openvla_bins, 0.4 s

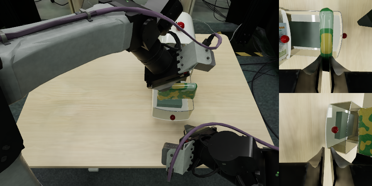R 130 103 539, -55 -25 80, 1 -96 -29, 11. L 71 -17 526, 56 43 71, -4 87 -49, 12. Camera 563, 1 -60 -80

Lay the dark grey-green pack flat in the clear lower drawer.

128 128 128 128 128 128 29 131 138 149 117 121 132 0
